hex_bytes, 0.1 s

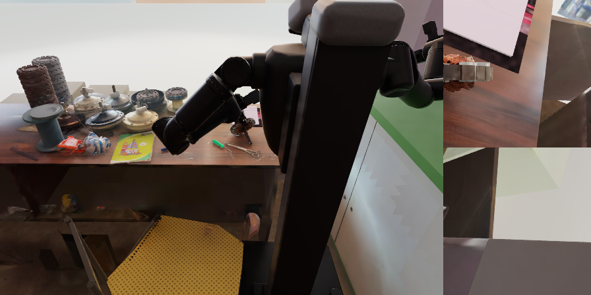R 833 479 1388, -40 57 72, 89 3 46, 92. L 115 703 1229, 34 70 62, 36 51 -78, 12. Camera 800, 0 57 82, 100 0 0

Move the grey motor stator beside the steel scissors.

800800800800800800000800800800800800800FFF
